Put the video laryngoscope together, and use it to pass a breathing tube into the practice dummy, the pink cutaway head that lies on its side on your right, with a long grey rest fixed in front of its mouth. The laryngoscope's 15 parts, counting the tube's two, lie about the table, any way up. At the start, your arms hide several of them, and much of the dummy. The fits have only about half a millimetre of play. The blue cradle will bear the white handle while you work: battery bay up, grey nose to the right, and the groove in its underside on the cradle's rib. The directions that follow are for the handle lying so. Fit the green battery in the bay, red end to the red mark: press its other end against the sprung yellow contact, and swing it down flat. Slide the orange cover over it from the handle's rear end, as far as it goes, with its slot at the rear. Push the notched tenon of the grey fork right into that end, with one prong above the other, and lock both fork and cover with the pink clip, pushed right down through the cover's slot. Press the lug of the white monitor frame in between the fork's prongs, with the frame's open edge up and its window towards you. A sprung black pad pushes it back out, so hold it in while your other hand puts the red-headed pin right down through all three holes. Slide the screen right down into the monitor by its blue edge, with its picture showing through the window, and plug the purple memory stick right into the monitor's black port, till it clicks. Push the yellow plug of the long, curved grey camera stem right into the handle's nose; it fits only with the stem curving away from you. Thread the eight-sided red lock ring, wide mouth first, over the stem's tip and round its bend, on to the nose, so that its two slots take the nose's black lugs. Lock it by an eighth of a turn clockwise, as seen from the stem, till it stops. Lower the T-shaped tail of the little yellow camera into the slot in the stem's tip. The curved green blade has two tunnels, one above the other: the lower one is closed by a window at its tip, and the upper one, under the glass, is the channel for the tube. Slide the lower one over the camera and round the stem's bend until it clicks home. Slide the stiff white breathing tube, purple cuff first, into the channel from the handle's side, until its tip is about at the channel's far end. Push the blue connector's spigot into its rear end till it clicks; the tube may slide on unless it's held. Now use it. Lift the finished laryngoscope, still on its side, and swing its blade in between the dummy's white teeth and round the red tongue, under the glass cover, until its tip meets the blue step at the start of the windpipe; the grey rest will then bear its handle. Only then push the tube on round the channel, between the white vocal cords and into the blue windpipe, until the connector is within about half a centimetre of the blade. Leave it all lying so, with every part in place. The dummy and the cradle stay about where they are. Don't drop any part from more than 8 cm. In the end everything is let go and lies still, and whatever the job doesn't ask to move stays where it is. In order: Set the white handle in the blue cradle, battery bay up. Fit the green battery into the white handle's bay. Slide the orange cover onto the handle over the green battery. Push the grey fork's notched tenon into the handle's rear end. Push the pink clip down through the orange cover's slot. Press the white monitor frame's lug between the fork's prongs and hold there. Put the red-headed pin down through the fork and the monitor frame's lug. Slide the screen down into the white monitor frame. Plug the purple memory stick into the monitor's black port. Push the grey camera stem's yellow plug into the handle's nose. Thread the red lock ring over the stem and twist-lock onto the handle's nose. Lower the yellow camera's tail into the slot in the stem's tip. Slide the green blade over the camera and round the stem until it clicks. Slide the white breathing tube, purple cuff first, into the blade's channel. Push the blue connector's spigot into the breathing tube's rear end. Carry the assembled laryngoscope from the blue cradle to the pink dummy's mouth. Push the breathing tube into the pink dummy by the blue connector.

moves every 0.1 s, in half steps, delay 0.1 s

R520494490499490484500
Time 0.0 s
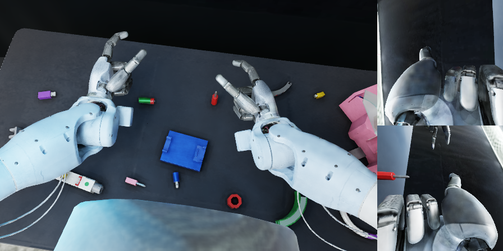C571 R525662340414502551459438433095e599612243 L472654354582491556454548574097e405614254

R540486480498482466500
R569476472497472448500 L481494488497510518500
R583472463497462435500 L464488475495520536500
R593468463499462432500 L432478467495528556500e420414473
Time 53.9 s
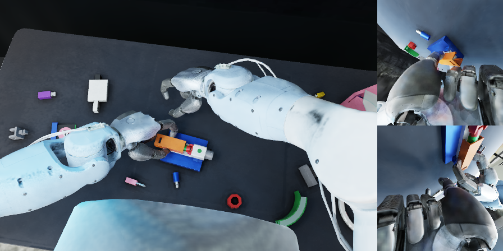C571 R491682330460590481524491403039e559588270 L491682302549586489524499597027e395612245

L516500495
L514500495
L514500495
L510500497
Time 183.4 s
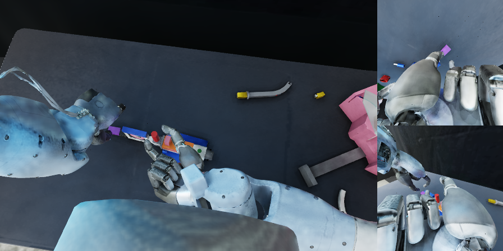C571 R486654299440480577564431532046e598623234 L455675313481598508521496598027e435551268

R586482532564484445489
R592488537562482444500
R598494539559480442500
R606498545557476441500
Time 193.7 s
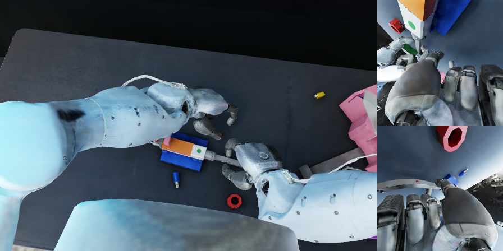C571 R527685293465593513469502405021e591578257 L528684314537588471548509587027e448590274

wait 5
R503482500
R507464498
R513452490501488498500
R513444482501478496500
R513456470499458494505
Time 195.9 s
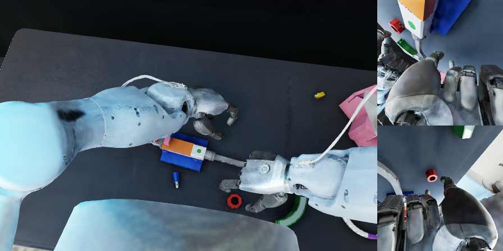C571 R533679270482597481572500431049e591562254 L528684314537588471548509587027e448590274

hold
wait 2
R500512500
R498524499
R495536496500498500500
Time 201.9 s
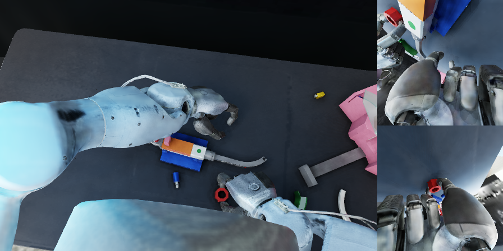C571 R525690272474597501497500400030e614608222 L528684314537588471548509587028e448590274

hold
R500500500499500502516
R500500500499500502516
R501500498500502500515
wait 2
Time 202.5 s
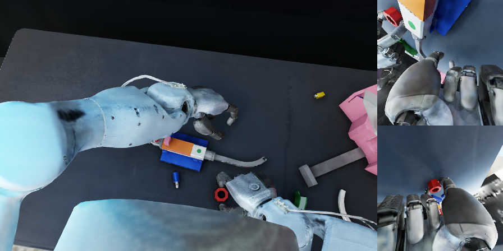C571 R525690272474597501497500400041e614608222 L528684314537588471548509587028e448590274

hold
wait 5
R502482501
R504464501
R508444506488508506500
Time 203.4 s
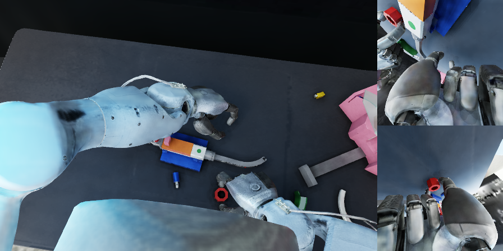C571 R525687272474596501496500400041e615607221 L528684314537588471548509587028e448590274

R510430513476516512500
R509424524457530520500
R506424532441542528500
R505424536439546531500
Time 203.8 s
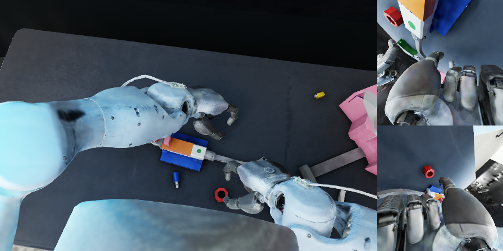C571 R527673275460590483481473406041e617599220 L528684314537588471548509587028e448590274

R507422540437548530500
R507424540436552532500e493412540
R505430536436554532500e489416532
R506444529436556529500
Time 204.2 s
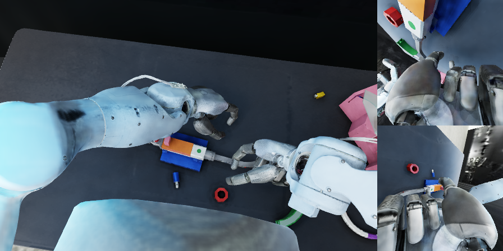C571 R528660281433565465464430439041e616585227 L528684314537588471548509587028e448590274

R506456522437556527500
R503472512439556524500
R502480507442556521500
R504490501443554519506
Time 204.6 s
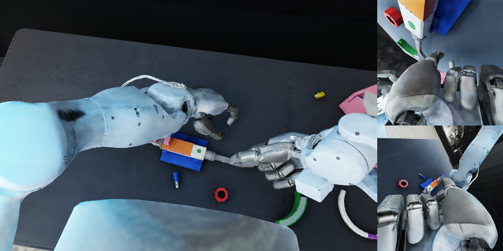C571 R528652283409533476467406496041e614573231 L528684314537588471548509587028e448590274

R504500498443556519506
R502510491441556518506
R502516487438556519500e495490504
R502528481438556519500
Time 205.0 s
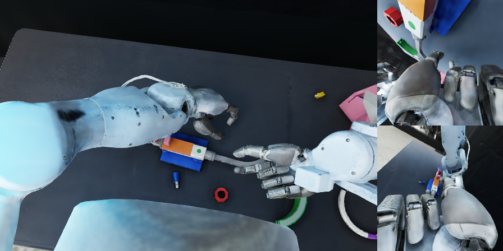C571 R529652282401514507491412547048e613569232 L528684314537588471548509587028e448590274

R501536478440556517500
R500550470437556517500
R498558466437554517500e505534504
R498568463437554517500e502538507
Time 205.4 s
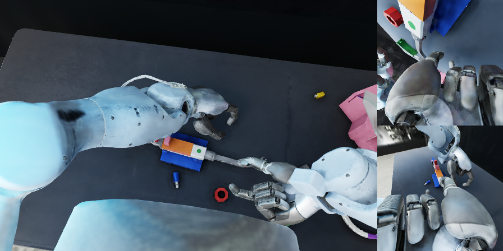C571 R528660277410513541528445578049e614574231 L528684314537588471548509587028e448590274

R497574460437554517500
R499566464444548515500
R500558467450542513500
R500544477463532510500
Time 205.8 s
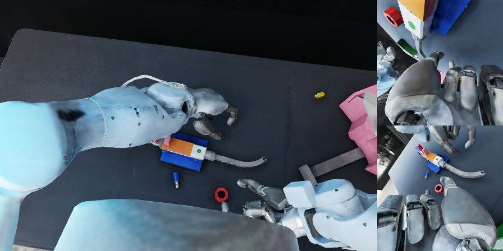C571 R528673270426525562560482578049e614581232 L528684314537588471548509587028e448590274

R499532484474522508500e506530489
R499514494488510503500e506520489
R501504498
hold
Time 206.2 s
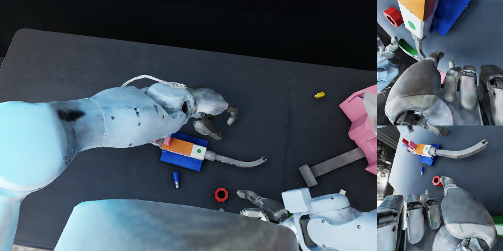C571 R527680266435535568573501569049e615587231 L528684314537588471548509587028e448590274

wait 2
R495508506
R489516512
R482526517502502501500
R479532522e482532524
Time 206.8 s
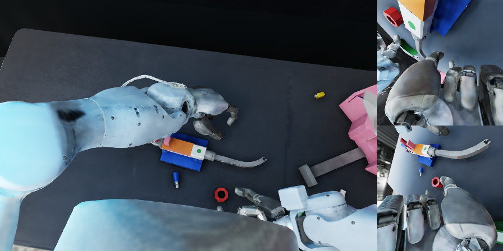C571 R526682268436535569573500568049e613589234 L528684314537588471548509587028e448590274

R481526516e488530513
R488520509
R495512504498500499483
R499506502500502500483
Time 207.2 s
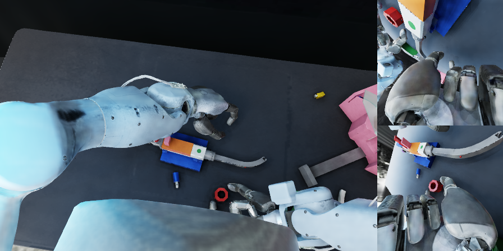C571 R523687271436534569573500568045e610594237 L528684314537588471548509587028e448590274

R500504500500500500460
R500502500500500500468e503508492
R500500500500500500472e504506491
R500500500500500500472
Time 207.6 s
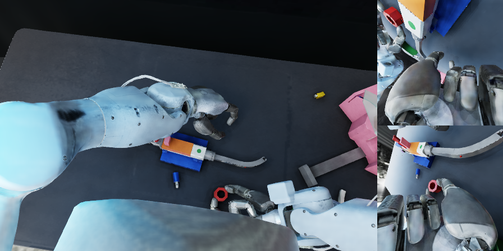C571 R523687272436534569574500568030e610595237 L528684314537588471548509587028e448590274

R500500500500500500472
R500490500
R500480500
R500472500
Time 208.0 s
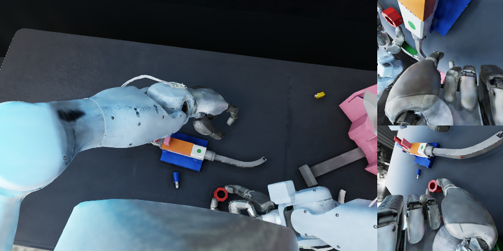C571 R523686272436534569574500568030e611594236 L528684314537588471548509587028e448590274

R500468500
R502474501e516496472
R502482501e515502474
R503492500
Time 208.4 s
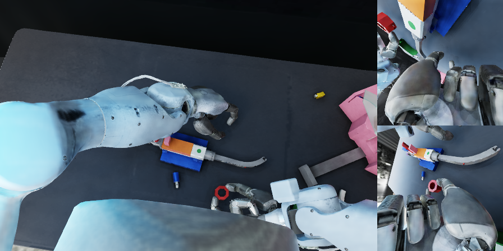C571 R522680272436534569574500568030e614592232 L528684314537588471548509587028e448590274

hold
hold
hold
R516486509516494489490 L485490506504492508500
R533474520534488478490 L470480510509484514500
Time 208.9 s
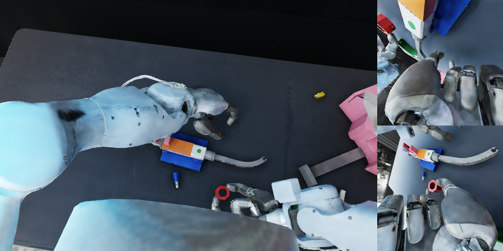C571 R523679272436534569573498568030e615591229 L527684314536589472547509588028e447588274

R552462531552480467490 L458470519513478520500
R564452538566476459490 L453468519513474522500
R564458541569472459490 L464472518511480518500e477460500
R558468536569470462490 L474480511508486513500e478480499
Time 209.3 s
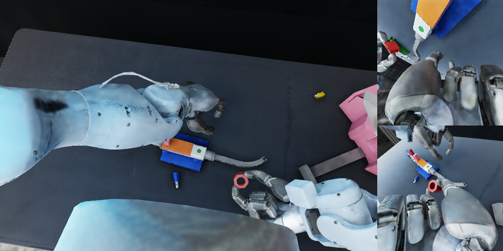C571 R534671278432522570555452568030e619586220 L519679317526595484531507595028e444578275

R552476534569466465490 L486490505504494505500
R550480533569464465490 L498496503
R549486532566462465490
R546490532566462465490
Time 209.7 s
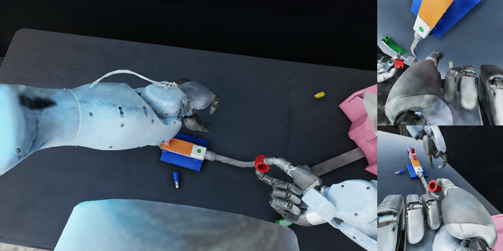C571 R546667285418509557520411542030e621585212 L517677318523596488527506596028e442575275

R544494531565460464490
R543496530562456464490
R541498529560454463490
R540502530559454462490 Le487510500
